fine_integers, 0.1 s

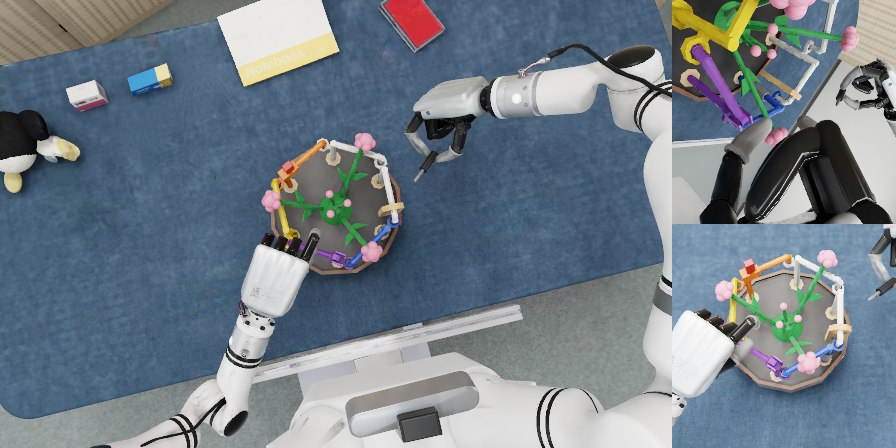R 373 -158 211, -74 44 -51, 65 65 -39, 12, tips -19 104 111, -37 116 136, -30 83 79, -44 83 63, -60 81 54. L 283 62 216, 24 -81 -53, 55 -34 77, 24, tips 17 98 120, 42 120 139, 32 81 77, 43 81 61, 56 86 48. Camera 225 42 1008, 10 -2 -99, -24 -97 0
37314,-15754,21145,-10144,-18518,-395,1169,-1898,10394,11060,-3657,11602,13563,-3050,8270,7914,-4422,8342,6320,-6018,8102,5402,28285,6239,21570,19952,7627,-843,2415,1698,9797,11978,4171,12040,13944,3164,8051,7668,4277,8074,6133,5601,8597,4835

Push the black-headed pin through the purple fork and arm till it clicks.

36874,-16366,20734,-10082,-18826,930,0,-1903,10386,11076,-3658,11607,13565,-3050,8270,7914,-4422,8342,6320,-6017,8102,5402,27452,7219,19191,19509,8037,-1822,3019,1670,9838,11909,4171,12036,13943,3164,8051,7668,4277,8074,6132,5600,8597,4835
